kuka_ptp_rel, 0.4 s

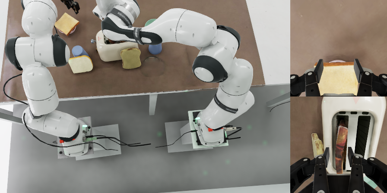R joints 26 19 26 -90 -9 108 -41, 427 89 176, -1 0 -100, 100 9 -1, 40. L joints -24 30 21 -85 -10 113 42, 695 363 93, -1 0 -100, -65 -76 0, 60. Camera -178 -26 1145, 27 -1 -96, -7 -100 -1

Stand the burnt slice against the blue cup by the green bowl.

R: PTP_REL {A1 0.07, A2 0.13, A3 0.02, A4 0.19, A5 -0.17, A6 -0.23, A7 -0.19}
R: GRIP(13.7)
